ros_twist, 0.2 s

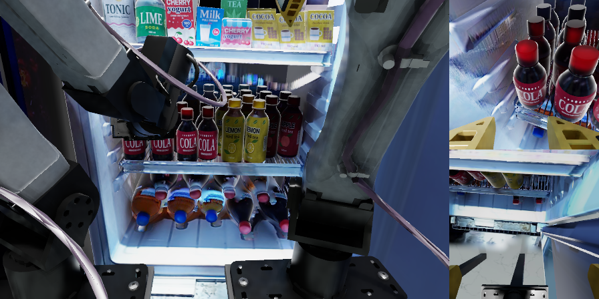R 187 -188 303, 47 3 -88, 2 -100 -2, 93. L 295 107 110, 88 33 -35, 32 -94 -9, 36. Camera -247 -2 280, 92 -11 -38, -10 -99 5

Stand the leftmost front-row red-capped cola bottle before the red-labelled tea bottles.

right_twist: {linear: {x: 0.000, y: 0.000, z: 0.000}, angular: {x: 0.00, y: 0.00, z: 0.00}}
right_gripper: {position: 0.093}
left_twist: {linear: {x: 0.029, y: -0.004, z: -0.012}, angular: {x: 0.03, y: -0.14, z: -0.02}}
left_gripper: {position: 0.035}
